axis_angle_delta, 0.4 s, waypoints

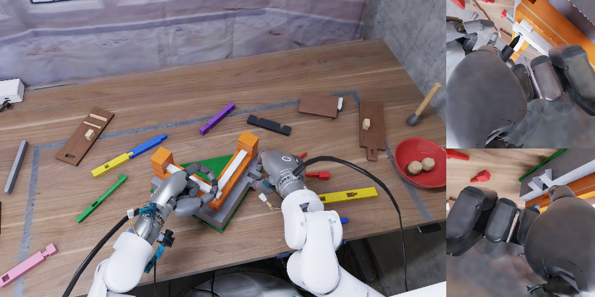R 462 -92 114, 30 19 -93, -83 52 -17, 25, tips -31 -140 247, -30 -176 249, -8 -135 151, 11 -139 143, 32 -146 135. L 440 20 156, 8 -92 -38, 99 12 -7, 12, tips -19 156 236, -19 175 237, 0 141 147, 18 145 139, 35 150 128. Camera 48 86 883, 55 -12 -83, -21 -98 0

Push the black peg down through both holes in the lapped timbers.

right position: 0.1 0.0 0.0; rotation: 0.06 -0.22 0.97 0.2; gripper: 2.4; thumb: 0.0 0.0 0.0; index: 0.0 0.0 0.0
left position: 0.0 0.0 -1.4; rotation: -0.87 -0.12 -0.48 0.2; gripper: 0.0; thumb: 0.0 0.0 0.0; index: 0.0 0.1 0.0
